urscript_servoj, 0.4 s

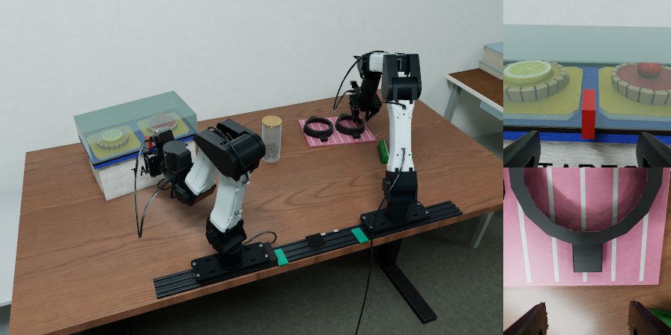R joints -17 123 102 -59 -1 -7, 435 -385 94, 17 -3 -99, -18 -98 0, 48. L joints 25 77 13 63 14 0, 341 369 200, 98 20 -2, 20 -98 0, 59. Camera -728 453 922, 75 -27 -61, -33 -94 0
servoj([-0.2907, 2.1517, 1.7783, -1.0275, -0.0261, -0.1208]) # right
rq_move(119) # right
servoj([0.4299, 1.3409, 0.2223, 1.0984, 0.2419, -0.0066]) # left
rq_move(88) # left

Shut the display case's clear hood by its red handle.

servoj([0.4547, 1.2570, 0.1656, 1.0443, 0.2744, 0.0048]) # left
rq_move(86) # left
